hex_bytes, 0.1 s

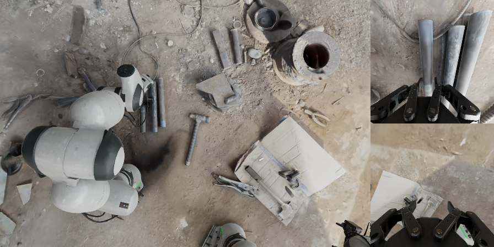R 631 924 -385, 0 100 0, -25 0 -97, 89. L -215 1145 184, 1 97 -24, 100 0 4, 40. Camera 1172, 1 100 8, 100 -1 0

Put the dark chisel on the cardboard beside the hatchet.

8008008008008008000008067F37487FC8077FE8D7
